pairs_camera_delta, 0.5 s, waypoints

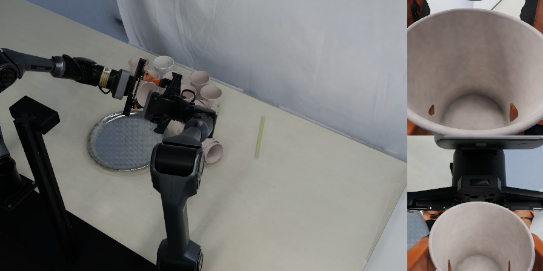R -138 -108 1419, -62 -35 70, 32 -93 -18, 68. L -125 -112 1465, 95 30 11, -32 93 18, 57. Camera 1215, 0 -69 -72

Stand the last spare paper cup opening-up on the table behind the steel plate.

R: position x=+1 y=-1 z=-1 rotation rx=+0.3 ry=-0.2 rz=+0.3 grip=+19 | L: position x=+2 y=+1 z=-3 rotation rx=+0.0 ry=+0.7 rz=+0.1 grip=-8
